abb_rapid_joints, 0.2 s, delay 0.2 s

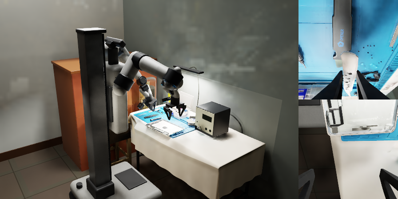R joints -54 73 -74 -141 -7 59 -58, 309 -182 145, 1 -1 -100, 100 0 1, 89. L joints -81 38 -114 -90 -51 -7 -28, 402 183 50, 32 2 -95, -4 100 1, 18. Camera -731 -1366 832, 54 77 -34, 81 -58 0
T_ROB_R: MoveAbsJ [-53.8,72.7,-74.1,-140.8,-7.1,58.8,-57.8], vmax, fine, tool0;
T_ROB_R: g_MoveTo 89.2;
T_ROB_L: MoveAbsJ [-80.7,37.5,-114.3,-90.2,-50.7,-6.8,-28.1], vmax, fine, tool0;
T_ROB_L: g_MoveTo 18.1;

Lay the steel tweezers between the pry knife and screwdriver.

T_ROB_R: g_MoveTo 89.1;
T_ROB_L: MoveAbsJ [-79.9,36.0,-115.0,-95.8,-50.6,-1.0,-32.6], vmax, fine, tool0;
T_ROB_L: g_MoveTo 12.4;
